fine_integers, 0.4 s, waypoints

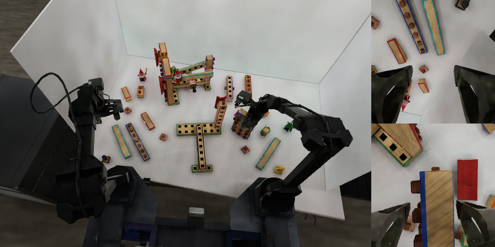R 341 -217 116, 14 22 -96, 79 -61 -2, 66. L 224 357 254, 17 5 -98, -30 95 0, 55. Camera -197 31 996, 50 3 -87, 7 -100 1
34053,-21679,11553,-26789,-13192,-3428,6648,22409,35669,25448,-4526,29339,365,5523

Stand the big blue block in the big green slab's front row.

33663,-21269,10973,-26732,-13020,-3358,6732,22560,35643,25128,-4412,29426,356,5540
